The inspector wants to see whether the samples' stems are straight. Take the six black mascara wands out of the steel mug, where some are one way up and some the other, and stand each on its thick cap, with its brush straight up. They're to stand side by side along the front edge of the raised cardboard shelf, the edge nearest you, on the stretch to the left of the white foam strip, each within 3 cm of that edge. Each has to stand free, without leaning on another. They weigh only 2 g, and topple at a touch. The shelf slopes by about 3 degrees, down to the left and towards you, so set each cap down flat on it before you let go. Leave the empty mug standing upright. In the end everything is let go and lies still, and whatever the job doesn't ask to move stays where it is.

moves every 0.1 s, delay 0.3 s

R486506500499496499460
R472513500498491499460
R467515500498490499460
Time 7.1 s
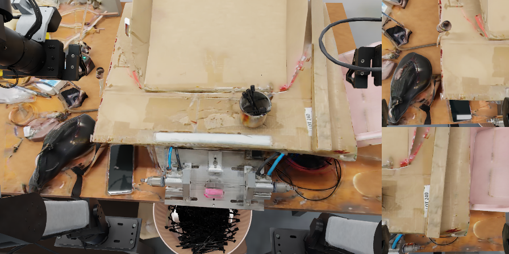C560 R584600340503587549600500493098 L427602351504588548600500492098

R466512498499490498461
R464511498500491498473
R467511498500492498492
R467512498499492498500
R466513498499492498500
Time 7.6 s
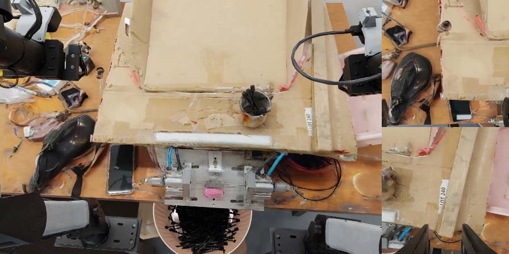C560 R572607340497590544600499509025 L427602351504588548600500492098

R468512499500492498500
R468512499499492498500
R468512499499492498500
R469513500499493498500
R480512501499496498500
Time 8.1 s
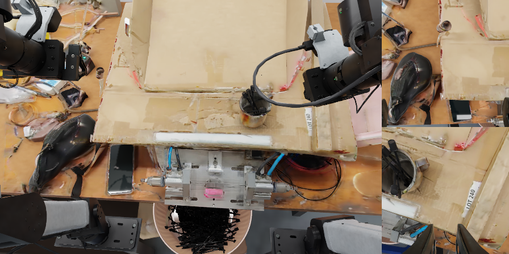C560 R557613340492591540597497526021 L427602351504588548600500492098

R484511501499497499500
R485509501499497499500
R483509501499497499500
R485508502499498499500
R488507501499499499500
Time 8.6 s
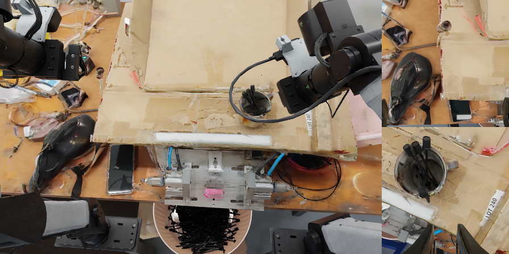C560 R546617339489592538593496537021 L427602351504588548600500492098

R490506501499499499500
R491506502
R491506502500499500500
R491506501500499500500
R492505501
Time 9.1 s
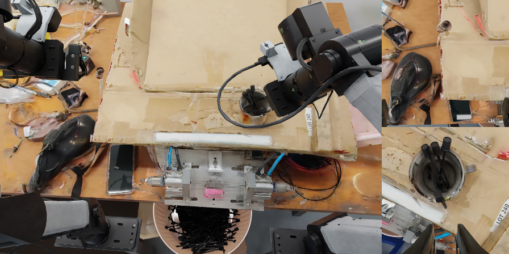C560 R541620339488593535591496542021 L427602351504588548600500492098

R494504501
R497503501
R498502501
R498502501
R498502501
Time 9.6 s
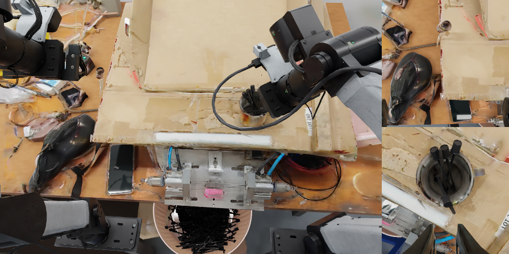C560 R538621339488593534590496544021 L427602351504588548600500492098

R498502501
R498502501
R498502501
hold
hold
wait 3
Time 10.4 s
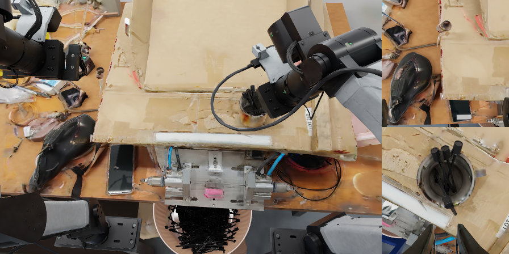C560 R538621339488593535590496543021 L427602351504588548600500492098

R499503506501496507506
R499506512502492514506
R499507513502488520500
R496504510502485523500
R492501508503482525500
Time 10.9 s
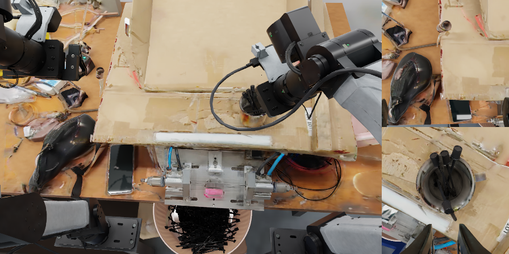C560 R538623342486592536590497543025 L427602351504588548600500492098

R489499508504481526500
R488499509504481527500
R488501510504481528500
R488501510504481528500
R489499510505481528500
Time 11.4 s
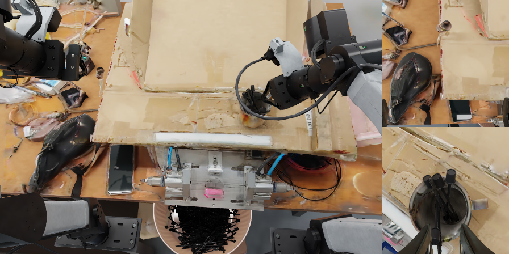C560 R539627349458583536583519552026 L427602351504588548600500492098

R489497510506483528500
R491495508507485526500
R492493505506487522500
R494490502506490516500
R496489504506492514500
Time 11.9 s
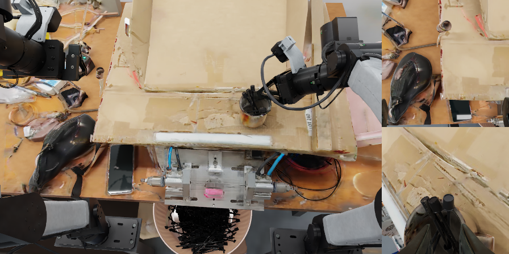C560 R537631356430566528565541565026 L427602351504588548600500492098

R498489506507493514500
R499491509506493515500
R500491510507493515500
R501492510507494512500
R502492508506496508500
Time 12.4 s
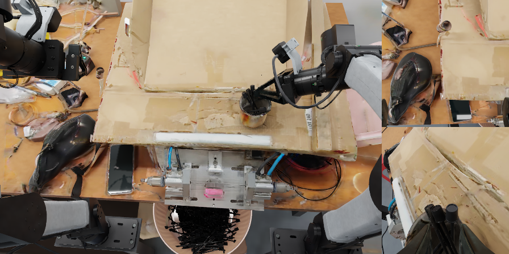C560 R535632357417552522550550571026 L427602351504588548600500492098

R503492506505498504500
R504493505504499503500
R505493505504500502500
R505492505504500502500
R505492505504500502500
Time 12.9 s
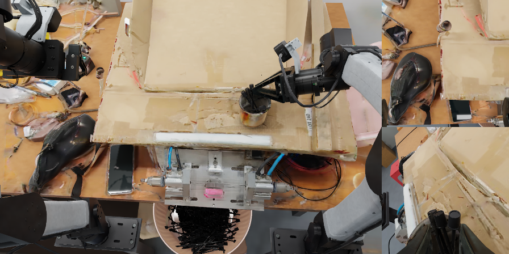C560 R534632358411542518540553574026 L427602351504588548600500492098

R505491505504500502500
R505491505503500502500
R505491505503500502500
R505491505504500502500
R505491505504500502500
R505491505504500502500
R505491505504500502500
R501492507503499501500
R497493509503499500500
R495493510503498500500
R496491508503498500500
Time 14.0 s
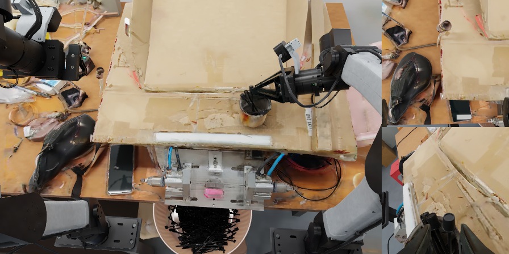C560 R534633359411542518540553575026 L427602351504588548600500492098

R495490507503498501500
R495491506503498502500
R495493505502498502500
R495494505501498502500
R497494504501499502500
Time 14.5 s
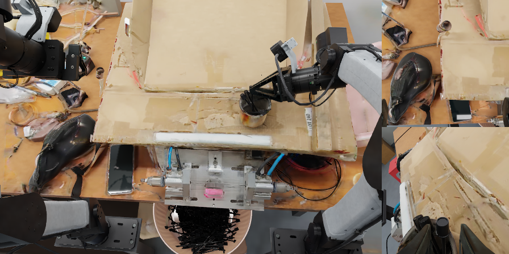C560 R533634360411543517540553575026 L427602351504588548600500492098

R498495503
R498494503
R498494503
R498494502
R499494502501499503500
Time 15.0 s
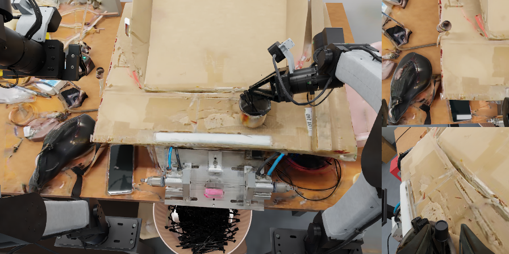C560 R532635360411544515539553575026 L427602351504588548600500492098

R499494502501499503500
R499494502501499503500
R499494502501499503500
R499494502501499503500
R499493502
R499493502
R500493502
R500493502
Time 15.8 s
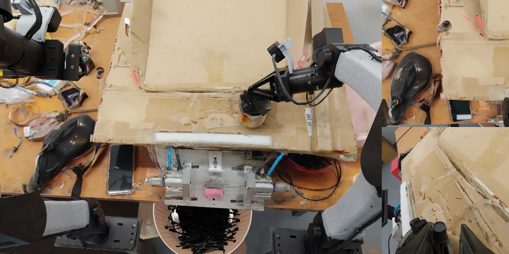C560 R532635360411543515539554575026 L427602351504588548600500492098

R500493502
R500493502503499501500
R500493502503499501500
R500494502
R500495502
R500496502
R500497501
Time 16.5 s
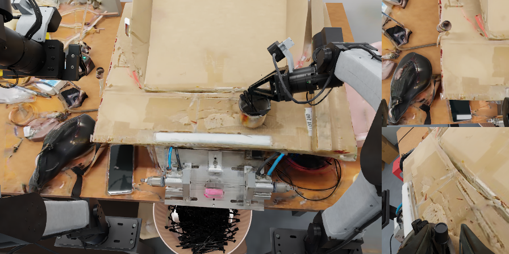C560 R532634360411543514538555574026 L427602351504588548600500492098

R500497501
R500497501
R500497501501500500481
R500497501501500500481
R500498501501500500492
hold
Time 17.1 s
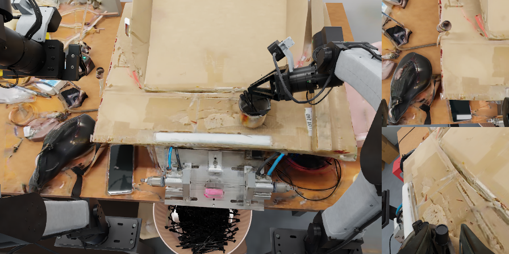C560 R532634360410542514538554575021 L427602351504588548600500492098

hold
hold
hold
hold
hold
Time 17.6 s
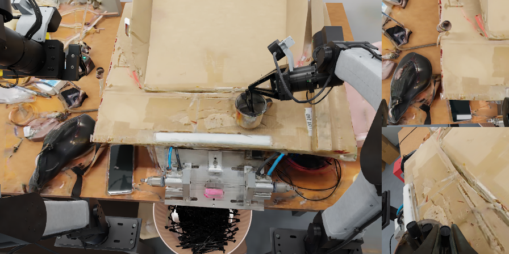C560 R532633360410541514537554575010 L427602351504588548600500492098

hold
R500496501503500500500
R498493502504500499500
R498490503507500499500
R497487502509500498500
R497481501512499497500
R496476499515499496500
R496470500515500495500
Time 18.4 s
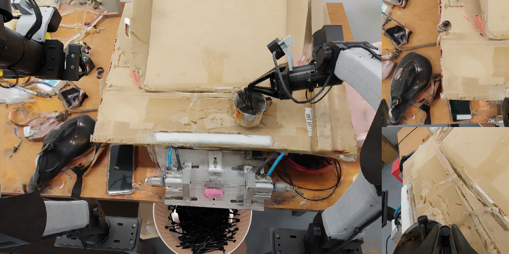C560 R531633362410541516537551578010 L427602351504588548600500492098

R496467500514501495500
R497462501513503495500
R499457502512504496500
R499448498508506497500
R500441494506506499500
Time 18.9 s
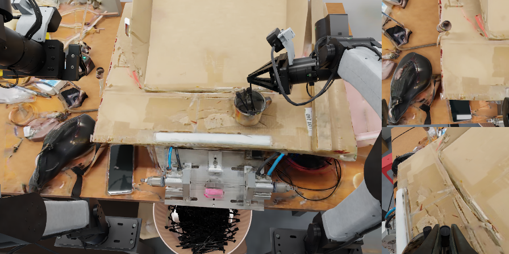C560 R530626363412543522539536585010 L427602351504588548600500492098

R500457493503505500500
R500474495502503500500
R500491496
R499496497
R499495497
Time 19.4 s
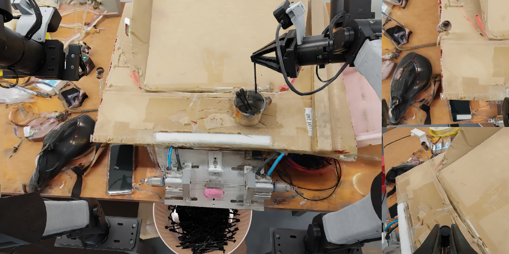C560 R530608363415542531543525587010 L427602351504588548600500492098

R499495497
R499495497
R499495497
R499494497
R499494497
R500494497
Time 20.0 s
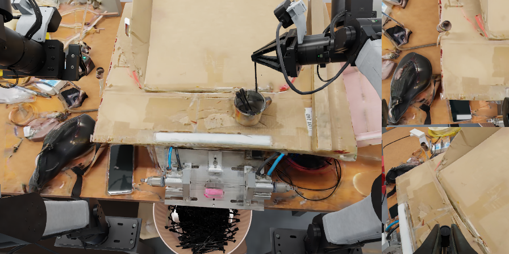C560 R530608363415542531544525586010 L427602351504588548600500492098

R500494497
R500494497
R491493500494503503500 L507498499505501498460
R482492502487505506500 L514497498509502495460
R475492504481506509500 L520494495513502493460
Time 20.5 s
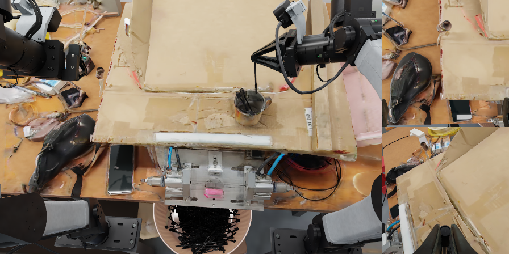C560 R530608363415543531545526586010 L427602351504588548600500492098

R475494506477508510500 L525490493514503491471
R476498508474509510500 L528490493514504490483
R477503510472509510500 L528493494514504489500
R478504511471509510500 L528494494513504489500
R478504510471509510500 L527494493513504489500
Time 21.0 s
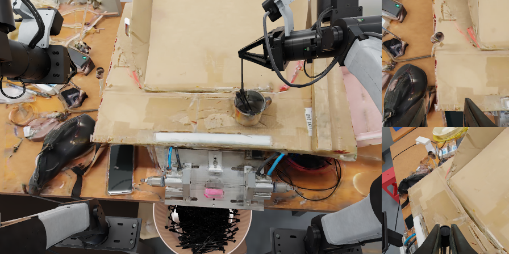C560 R522605363413540528545542579010 L431601351507580559600498491032

R478502510472509510500 L527493494513504489500
R477502509472509510500 L526494493512504489500
R477502509472509510500 L526494493512504489500
R478503509471509510500 L525495493512504489500
R478503510471509510500 L525495493512504489500
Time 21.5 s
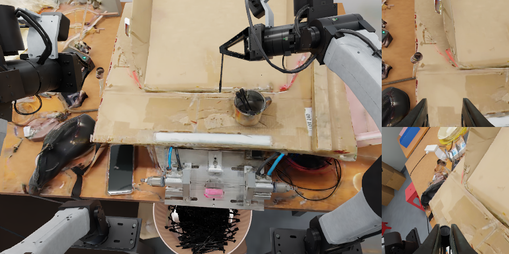C560 R512604366410537524543569558010 L439599350518565574598490485030

R478504511471509509500 L524495493511504489500
R478504510471508509500 L523495494511503490500
R478503510471508509500 L521496494511502490500
R477503511471509509500 L519497494511501491500
R477503511471509509500 L517496495511500491500
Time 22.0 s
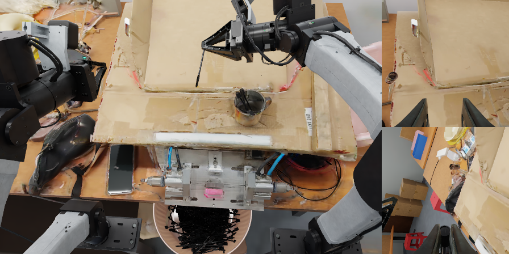C560 R502603368407531521537588530010 L449596349530545584595483476030

R477504511471509509500 L516496495512500491500
R477504512471509509500 L515498496511500491500
R476505512471509509500 L515497496511500492500
R476505512471509509500 L515496496511499492500
R477505512472509508500 L513498499509498494500
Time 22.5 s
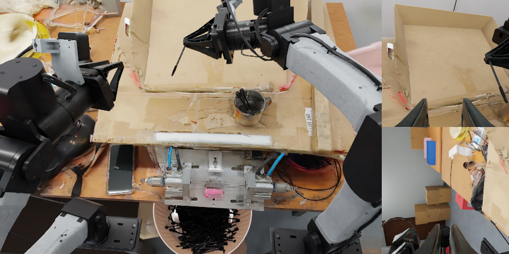C560 R492602371405525519525597498010 L459593346540523589591478465030

R480505513475509507500 L509500503506497495500
R483504512479508506500 L506500505503497497500
R489505511485506504500 L503501504501498498500
R495505509490505502500 L504503506
R498505508495503500500 L505503507
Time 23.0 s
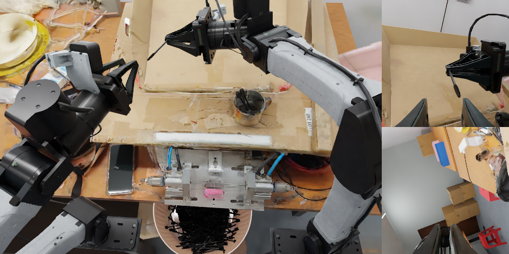C560 R482602373404520519513594468010 L466592346543506590588475460030

R499504507498503500500 L507503507498499500500
R499504507 L507503507
R499506506 L506500507
R499506506 L505496507
R499506506 L504494504
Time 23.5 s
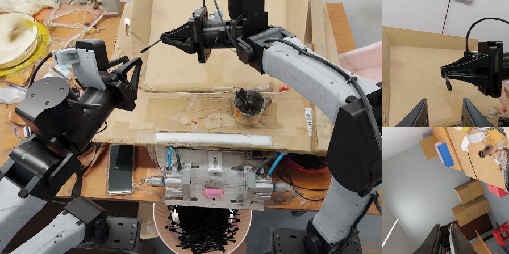C560 R480602374404519520509590458010 L468593349542506591589475461030

R499506506 L503494501
R499506505 L502492499
R499506506 L501492499
R499506505 L501492499
R499506504 L501492499
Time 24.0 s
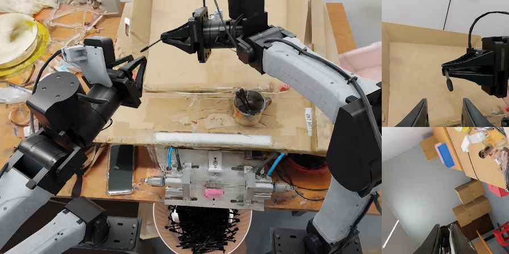C560 R480602374404519521509590458010 L469595351541508591589475462030

R499505504 L501492499
R499505504 L501492499
R499505504 L501492499
R499505504 L501493499
R499505504 L501493499
R499504503 L501494499
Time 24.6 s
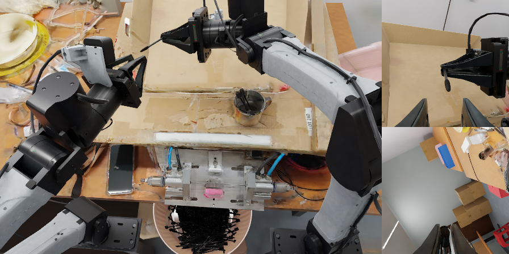C560 R480602374404519521509590458010 L469594351541508591589475462030

R500502502 L500494499
L500494499
L500494499
L500494499
L500494500
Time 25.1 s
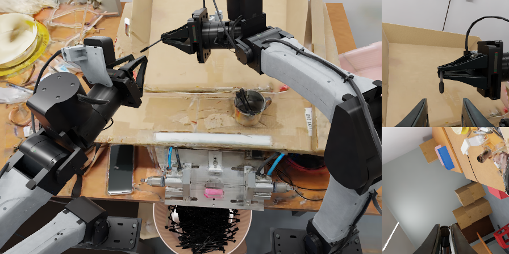C560 R480603375404520522509590457010 L469594351541507591589475462030

L500494500
L500494500
L500494499
L500494500
L499495505500499500500
L498495511499497501500
L500497515498497502500
L501499515497498502500
L500499512498498501500
L499498510499498501500
L499498508499498501500
L499498509
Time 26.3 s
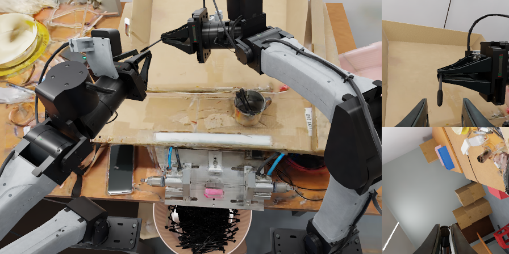C560 R480603375404520522509590457010 L471594355540511591590475463030

L498497507499498500500
L498498506
L498499505499499500500
L497500504
L497497502
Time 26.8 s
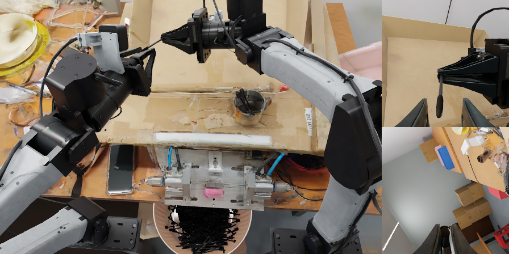C560 R480603375404520522509590457010 L473596358540515591590476464030

L496496502
L496496502
L496497502
L496497502
L496497502
L496497502
L496497502
L497497501
hold
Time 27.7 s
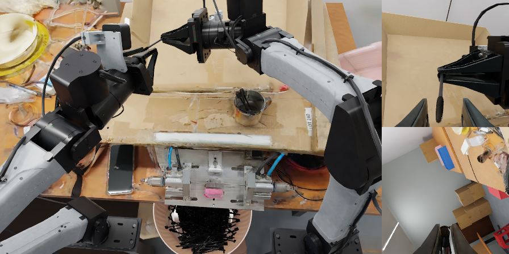C560 R480603375404520522509590457010 L473597359540516590590476465030

hold
hold
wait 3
L500500500500500500470
L501500500500500500470
L501500500500500500491
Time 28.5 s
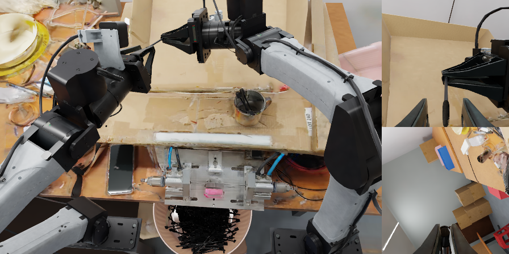C560 R480603375404520522509590457010 L472596359538516591591476466030

hold
hold
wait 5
R500500500500500500514
R500500500500500500514
R500500500500500500509
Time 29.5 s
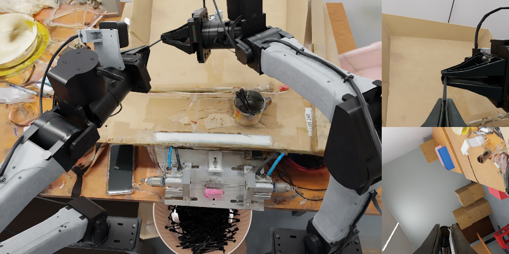C560 R480603376404520522509590457010 L472596359538516591591475466004

hold
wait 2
R514502503502498498500 L491502493497501503497
R529505506503497496500 L482505487493502505497
R536505507505495496500 L479502483493503505497
R536501501511492493500 L479503485491505507497
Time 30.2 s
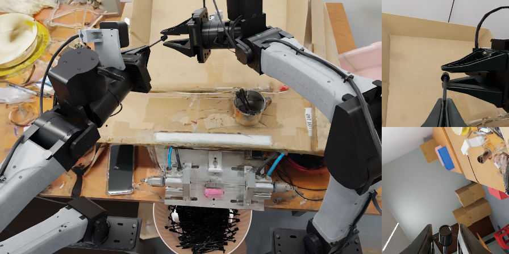C560 R480604375405520522509590457023 L472597359538518591591476466004

R528502488515487489500 L479509487488508509497
R523500481520483488500 L478515488485509511497
R522497483525481488500 L481516488484511511497
R523497486526481488500 L483515488485513511497
R523500488527481488500 L483517491484513512497
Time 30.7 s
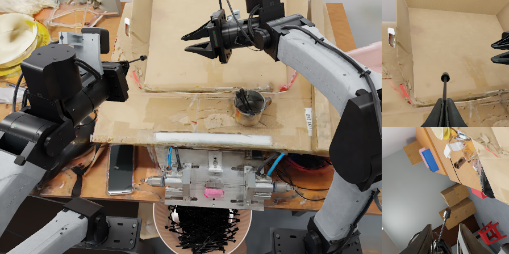C560 R492608376407531517521588457024 L461602354533537587594479473004

R522501489527481488500 L482519491484514512497
R523503491527482487500 L482517492485513512497
R523504492527482486500 L480516491485513512497
R524506492526483486500 L478517492485513512497
R525507493524483485500 L476518493485512512497
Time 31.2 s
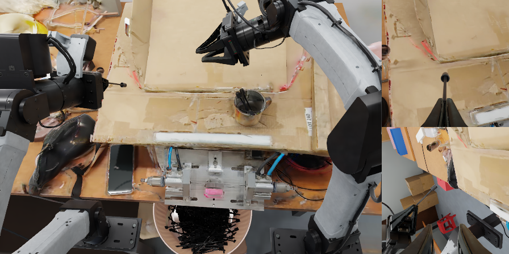C560 R501610366413548503547586483024 L447611348529568568595486473004

R525508492523483484500 L475518493486512512497
R525507492522484484500 L473520493485512513497
R526508491521484484500 L470522492484511514497
R526506490519485484500 L475530494487509512497
R526502489519486485500 L481537496491507510497
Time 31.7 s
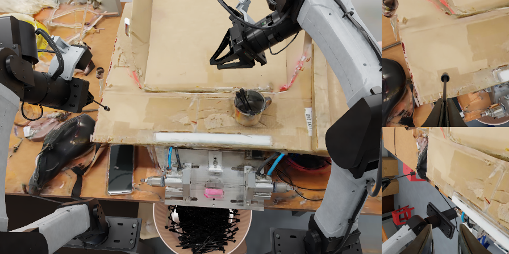C560 R509612361424565499563575517024 L436620344523588542594491467004

R522497490516489489500 L489536495494505507497
R523495486516489488500 L494529493493503503497
R525497482516488486500 L497518494495502501497
R528501478516487484500 L499513495496501500497
R529503477516486483500 L500512495497501500497
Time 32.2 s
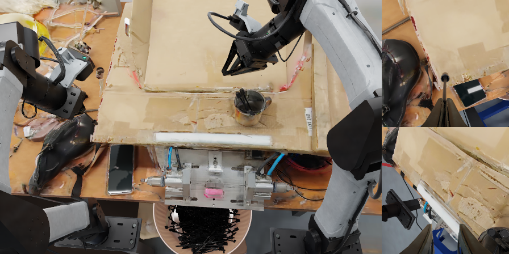C560 R516616359437578500570556543024 L428630343514595529592499460004

R530505477516485482500 L500512495497501500497
R530505478516485482500 L500512495497501499497
R529505480515486483500 L501511495497501499497
R525505481514487485500 L501511495497500499497
R521505483511489487500 L501511495497500499497
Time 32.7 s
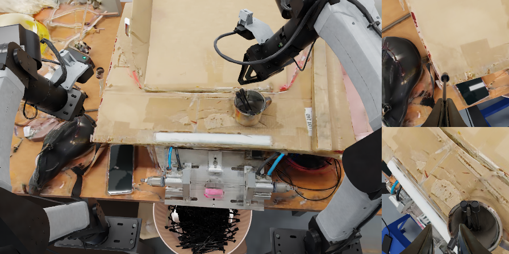C560 R526618353453588508570531564024 L427631343513595528591500459004

R518504483509491489500 L501511495497500499497
R514504485507492491500 L501511495497500499497
R512503485505493493500 L501511495496500499497
R510503486505494494500 L501511495496500499497
R509503486504495494500 L501508496
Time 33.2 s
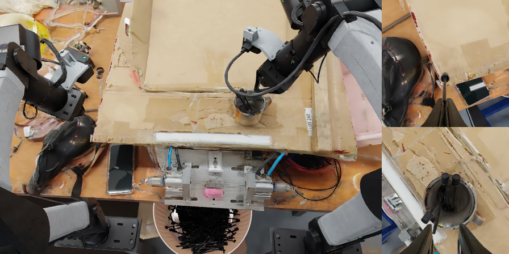C560 R534619349467593518564508577024 L427631343513595528591500459004

R509502486504495494500 L501508496
R507502487503496496500 L501508496
R505501489502497497500 L501508496
R503501490 L501508496
R502501490 L501506497
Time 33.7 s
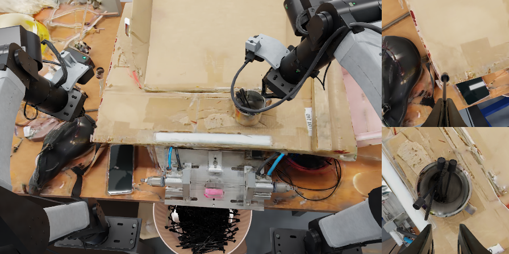C560 R538620347473594522558498581024 L427631343513595528591500459004

R501501490 L500503498
R500501490 L500502499
R500501490
R500501490
R500501490
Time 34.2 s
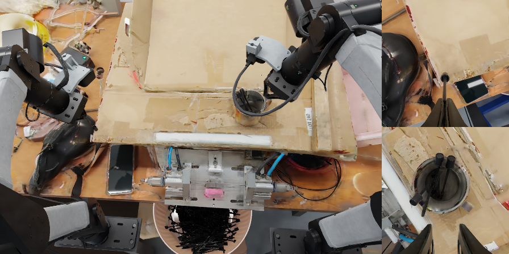C560 R539620347475594523557495582024 L428633342513596525591498459004

R500501490
R500500492
R500500495
R500501498
hold
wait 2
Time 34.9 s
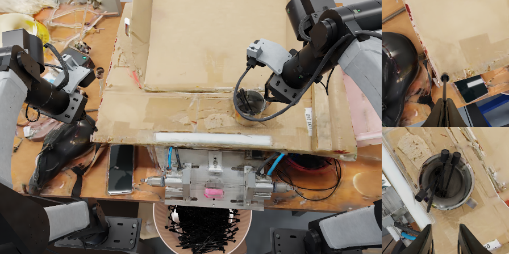C560 R539620345475594523556495582024 L427634342513596525591498459004

R500501498
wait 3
L501503500
L501505501498500501497
L501506502
L500506502
L500507502
L500505501
L500503501
